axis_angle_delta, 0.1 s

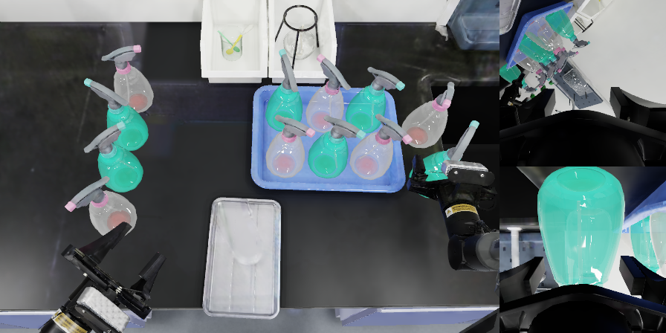R 380 -404 94, 93 -12 -35, 13 99 0, 86. L 176 171 225, 81 -58 -4, 46 60 66, 65. Camera 5 5 860, 44 -1 -90, 0 -100 1

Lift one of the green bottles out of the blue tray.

right position: 0.1 0.0 0.1; rotation: 0.02 -0.99 -0.12 0.5; gripper: 4.6
left position: -1.2 -3.8 3.6; rotation: 0.35 -0.78 -0.52 18.6; gripper: 6.4
